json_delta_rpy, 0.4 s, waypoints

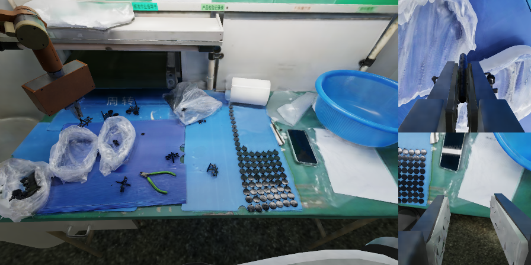R 372 -525 432, 19 -1 -98, 0 -100 1, 23. L 632 291 158, 6 9 -99, 79 -61 -1, 3. Base. Head -10 48. Camera 119 -9 582, 66 -13 -74, -17 -98 2

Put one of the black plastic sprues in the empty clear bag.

{"right": {"position": {"x": 0.2, "y": 0.1, "z": 0.0}, "grip": 0.26}, "left": {"position": {"x": -28.5, "y": 49.4, "z": -1.9}, "rotation": {"roll": -4.9, "pitch": 3.6, "yaw": 5.8}, "grip": 0.00}, "base": {"forward": 0.0, "left": 0.0, "turn_left": 0.3}, "head": {"pan": 0.0, "tilt": -0.1}}
